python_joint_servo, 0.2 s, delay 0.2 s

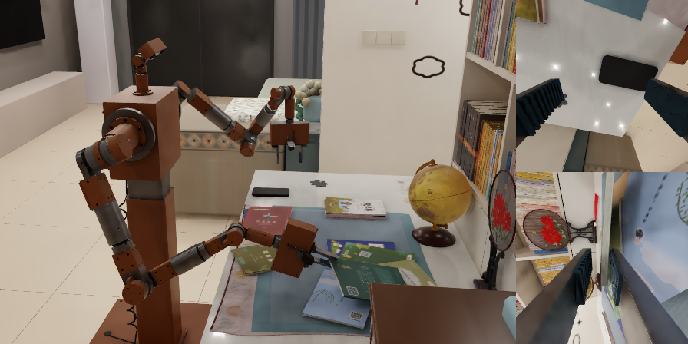R joints 114 -77 -96 -98 7 48 99, 636 -321 98, 95 2 -30, -30 -1 -95, 17. L joints -134 -68 115 -111 -51 136 29, 468 411 153, 1 0 -100, -97 -26 -1, 88. Torso joints 65. Base. Head 0 52. Camera 583 -1724 877, -11 93 -34, 99 11 0
right.servo_j([1.994, -1.345, -1.676, -1.703, 0.123, 0.837, 1.720])
right.gripper.move(0.017)
left.servo_j([-2.340, -1.193, 2.008, -1.942, -0.883, 2.377, 0.499])
left.gripper.move(0.088)
torso.move(0.065)
base.move(0.000, 0.000, 0.000)
head.move(0.000, 0.908)

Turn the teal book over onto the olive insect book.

right.servo_j([1.981, -1.345, -1.677, -1.697, 0.120, 0.824, 1.730])
right.gripper.move(0.000)
head.move(0.000, 0.905)
